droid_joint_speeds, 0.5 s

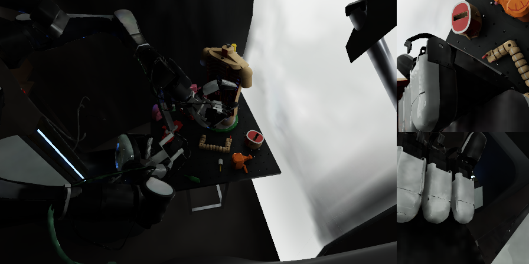R joints -39 -34 65 -95 96 -75, 307 -224 151, 20 17 -97, 63 -78 -1, 53, tips 49 118 76, 54 42 81, 28 80 14, 41 79 -2, 54 79 -14. L joints 3 -109 85 -144 -69 -9, 566 -100 218, 89 46 4, 17 -24 -96, 47, tips 38 -111 75, 38 -38 78, 23 -73 15, 37 -72 0, 52 -72 -12. Camera 352 -564 630, 14 64 -76, 97 -23 -2

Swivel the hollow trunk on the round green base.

[0.02, 0.00, 0.01, -0.01, 0.00, 0.01, 0.40, 0.000, 0.000, 0.000, 0.000, 0.000, 0.000, 0.000, 0.000, 0.000, 0.000, 0.000, 0.000, 0.000, 0.000, 0.000, -0.01, -0.01, 0.24, -0.07, 0.11, 0.20, 0.47, 0.000, 0.000, 0.000, 0.000, 0.000, 0.000, 0.000, 0.000, 0.000, 0.000, 0.000, 0.000, 0.000, 0.000, 0.000]
